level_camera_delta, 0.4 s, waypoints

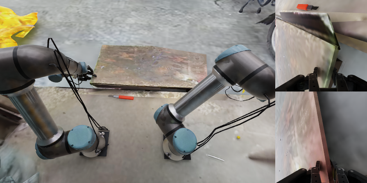R 563 986 621, -65 73 23, 49 63 -61, 30. L -331 931 629, 67 74 5, -66 62 -42, 35. Camera 1133, 1 88 48, 100 -1 0

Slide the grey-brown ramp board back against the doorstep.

R497508486501500501470 L501507490501500500466
